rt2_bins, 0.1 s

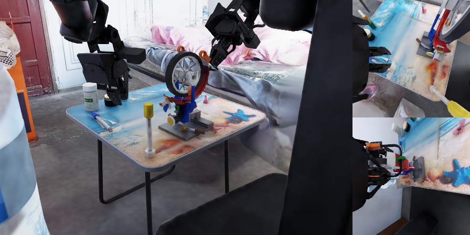R 291 -68 230, 1 66 -76, -100 3 1, 5. L 484 161 110, 1 -25 -97, -35 91 -24, 26. Camera -349 657 461, 69 -61 -40, -66 -75 0

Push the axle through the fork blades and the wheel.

0 128 129 128 124 128 128 255 131 130 125 132 124 121 192
